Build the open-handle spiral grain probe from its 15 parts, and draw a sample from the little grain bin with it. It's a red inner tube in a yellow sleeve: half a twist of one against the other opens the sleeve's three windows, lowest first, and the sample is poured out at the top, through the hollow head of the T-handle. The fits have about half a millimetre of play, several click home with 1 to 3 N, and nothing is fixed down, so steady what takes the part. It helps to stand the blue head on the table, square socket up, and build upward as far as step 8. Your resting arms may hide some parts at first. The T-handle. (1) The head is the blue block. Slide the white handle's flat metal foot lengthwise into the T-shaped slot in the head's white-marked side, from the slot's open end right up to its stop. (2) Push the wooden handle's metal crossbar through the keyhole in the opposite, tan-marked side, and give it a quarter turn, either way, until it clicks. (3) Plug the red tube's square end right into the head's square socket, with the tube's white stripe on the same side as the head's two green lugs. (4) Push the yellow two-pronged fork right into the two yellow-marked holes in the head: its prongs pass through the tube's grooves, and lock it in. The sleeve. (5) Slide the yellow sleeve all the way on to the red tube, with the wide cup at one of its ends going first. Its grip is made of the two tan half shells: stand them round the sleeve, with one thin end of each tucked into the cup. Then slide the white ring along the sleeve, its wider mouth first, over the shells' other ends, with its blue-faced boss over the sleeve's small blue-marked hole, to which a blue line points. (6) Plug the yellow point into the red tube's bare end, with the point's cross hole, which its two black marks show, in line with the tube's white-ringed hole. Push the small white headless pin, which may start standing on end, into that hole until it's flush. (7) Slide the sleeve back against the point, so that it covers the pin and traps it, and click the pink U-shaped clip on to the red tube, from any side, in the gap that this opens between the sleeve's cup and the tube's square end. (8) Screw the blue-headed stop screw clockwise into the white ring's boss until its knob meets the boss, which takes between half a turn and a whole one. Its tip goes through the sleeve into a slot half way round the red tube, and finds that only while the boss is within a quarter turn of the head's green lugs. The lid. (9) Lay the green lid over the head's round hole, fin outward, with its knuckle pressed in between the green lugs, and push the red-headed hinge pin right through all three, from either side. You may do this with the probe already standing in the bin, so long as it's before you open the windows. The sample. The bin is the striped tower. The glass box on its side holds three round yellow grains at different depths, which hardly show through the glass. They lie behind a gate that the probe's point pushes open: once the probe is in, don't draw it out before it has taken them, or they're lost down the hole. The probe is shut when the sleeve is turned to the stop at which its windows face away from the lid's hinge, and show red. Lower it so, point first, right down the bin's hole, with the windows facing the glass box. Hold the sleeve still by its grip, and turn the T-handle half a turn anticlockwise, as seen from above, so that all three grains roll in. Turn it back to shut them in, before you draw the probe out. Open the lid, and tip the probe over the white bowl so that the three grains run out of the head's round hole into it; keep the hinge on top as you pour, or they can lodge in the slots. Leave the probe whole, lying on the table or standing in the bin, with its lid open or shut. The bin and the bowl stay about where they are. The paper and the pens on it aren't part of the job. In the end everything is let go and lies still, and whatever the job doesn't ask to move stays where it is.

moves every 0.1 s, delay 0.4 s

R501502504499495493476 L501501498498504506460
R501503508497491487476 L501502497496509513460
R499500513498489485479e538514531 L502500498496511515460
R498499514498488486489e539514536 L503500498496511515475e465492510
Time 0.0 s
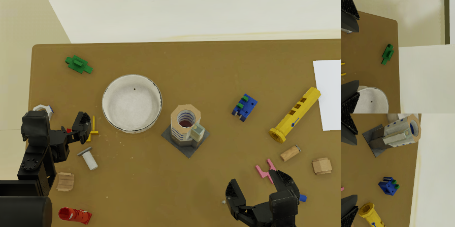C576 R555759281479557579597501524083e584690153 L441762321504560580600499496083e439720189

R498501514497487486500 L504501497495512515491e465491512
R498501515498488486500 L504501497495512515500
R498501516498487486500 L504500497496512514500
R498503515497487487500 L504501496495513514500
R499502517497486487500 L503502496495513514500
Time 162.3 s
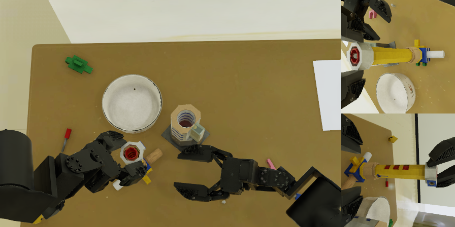C576 R509765281405526514514499599059e614703215 L488737287543584534439499579048e390674236

L499502499
L499501499
L500498500
L500499500
hold
L501502501
L501504501
L501505500
L501506500
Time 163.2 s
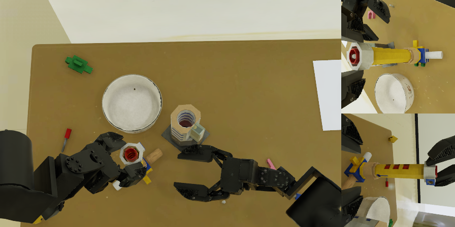C576 R509765281405526514514499599059e614703215 L488738287543584533439500579048e390675236

L501503500
hold
hold
hold
hold
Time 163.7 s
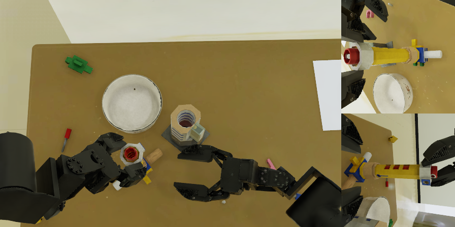C576 R509765281405526514514499599059e614703215 L488740287543584533439499579048e391675236

L501511500
L501523500
L500531497
L500531498
L500531498
L501529497
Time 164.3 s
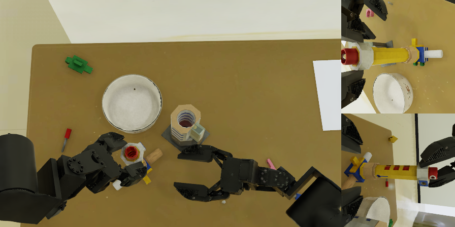C576 R509765281405526514514499599059e614703215 L488743287543584534439499579048e391677235

L501518497
L501515498
L501516500
L500517498
L500512499
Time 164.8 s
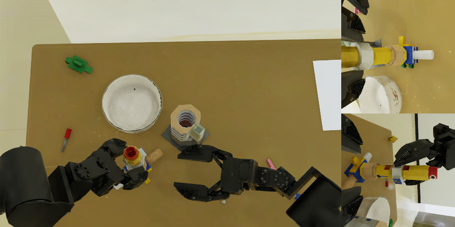C576 R509765281405526514514499599059e614703215 L488757287543584533439499579048e392682232

L501509499
L501508499
L501508499
L501508499
L501507499
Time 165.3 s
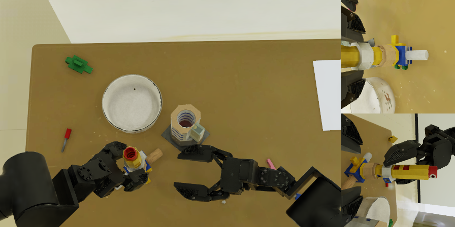C576 R509765281405526514514499599059e614703215 L488764287543584533439499579048e393684231

L501506499
L501506500
L501504500
hold
hold
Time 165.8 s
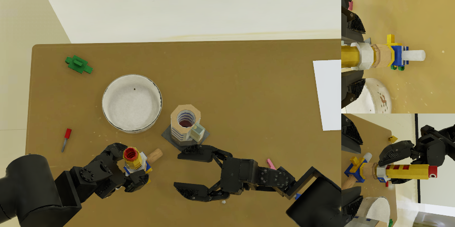C576 R509765281405526514514499599059e614703215 L488768287543584533439499579048e393685231

hold
L501501499
L501502499
L500503499
L500503500
L500504500
L500504499
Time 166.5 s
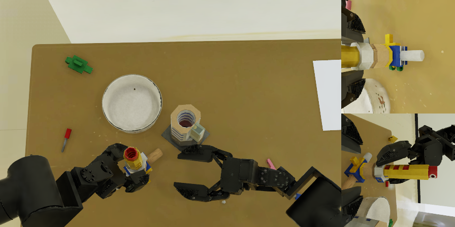C576 R509765281405526514514499599059e614703215 L488769287543584533439499579048e394686231

L500504499
L500504499
L500502500
L500502499
hold
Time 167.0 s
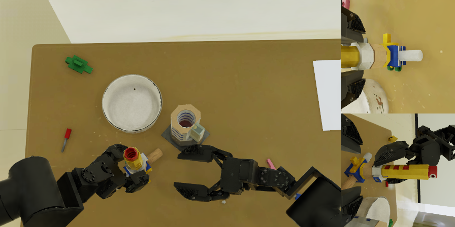C576 R509765281405526514514499599059e614703215 L488771287543584533439499579048e394686230

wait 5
L500501499
L500501500
L500501500500500500514
L499501500500500500513
L499501499500500500511
L499500499500500500505
hold
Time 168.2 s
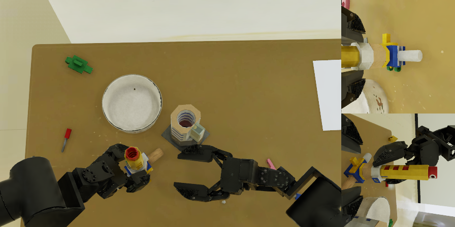C576 R509765281405526514514499599059e614703215 L488771287543584534439499579048e394687230

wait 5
L494489495
L488479489
L481475489500502500500
L479476489500504500500
L473483488499508501492
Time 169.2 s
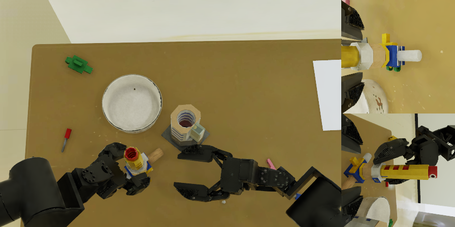C576 R509765281405526514514499599059e614703215 L488771286543584533439500579059e393685230

L469489487499512501492
L476495493500508501493
L476499493500508500500
L472501488500513499500
L470504490500510501500
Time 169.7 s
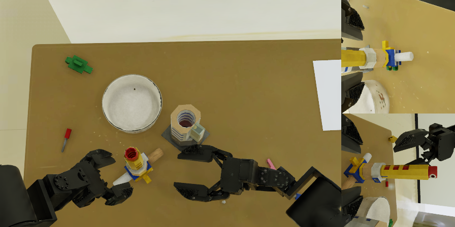C576 R509765281405526514514499599059e614703215 L478761279547584527448502585056e385675223

L471506490499509500500
L470507489499511498500
L467510491500510500500
L469512489500510499500
L468512489500511498500
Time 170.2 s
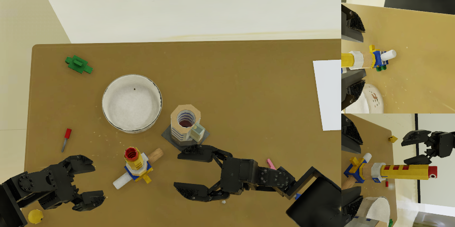C576 R509765281405526514514499599059e614703215 L465761274552584517465503594051e379665213

L467514489499510499500
L469514490499510499500
L468515490500511498500
L470515491500510498500
L471515490500511497500
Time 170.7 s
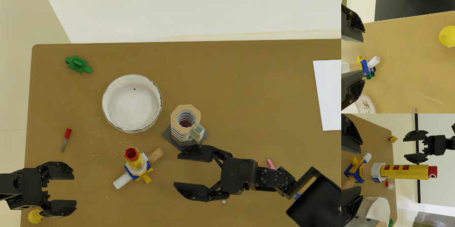C576 R509765281405526514514499599059e614703215 L450765269557582505486504599051e377661207

L470515490500512496500
L472515492500509498500
L474514492500510497500
L476513492500511496500
L477513494501509497500
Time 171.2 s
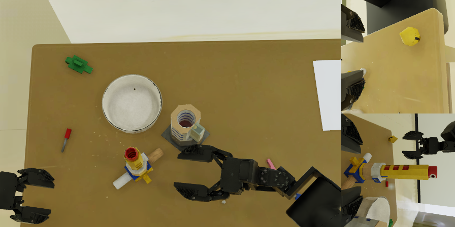C576 R509765281405526514514499599059e614703215 L435771264561578492508504600051e378664208

L488508497501505498500
L490506497500504498500
L489505496500506497500
L488506497500505498500
L491505499500504498500
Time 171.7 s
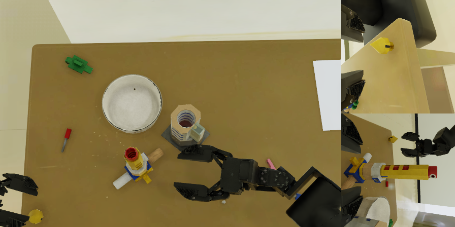C576 R509765281405526514514499599059e614703215 L422777260563575481526503597051e381672215

L493504499500503498500
L496504500
L495503500501502499500
L495502499501504498500
L494503500500503498500
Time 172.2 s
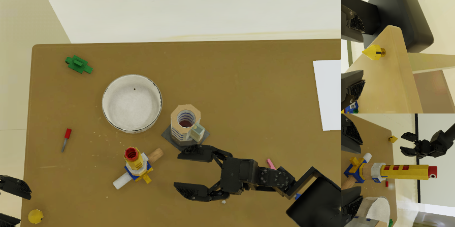C576 R509765281405526514514499599059e614703215 L417780258564572475535502594051e386679220

L497502501
L499502502
L500500501
hold
hold
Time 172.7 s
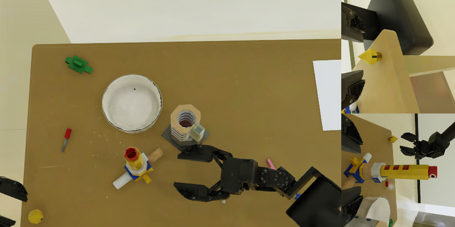C576 R509765281405526514514499599059e614703215 L414781257565570471540501592051e390685224

hold
hold
hold
hold
L507507498
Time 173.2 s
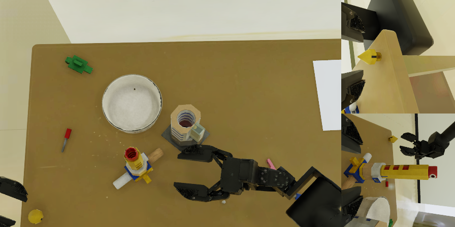C576 R509765281405526514514499599059e614703215 L414781257565570471540500592051e391685224

L512513496
L511511495
L509509496
L508509497
L509508496
L507507497
L503503498
L503503498
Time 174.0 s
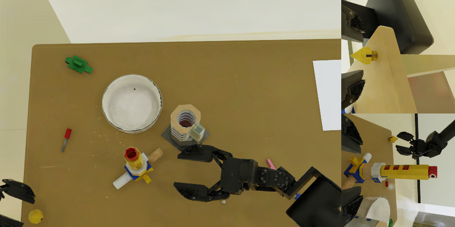C576 R509765281405526514514499599059e614703215 L418786256565571472539500592051e391687224

L504505498
L506506497
L504504498
L503502498
L503502499
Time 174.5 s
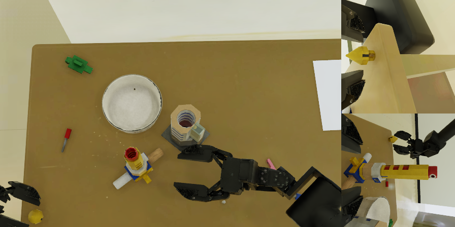C576 R509765281405526514514499599059e614703215 L421788255565571472539500592051e392688224

L502501499
hold
L500501500500501500460
L500501500500501500460
L501500499500500500460
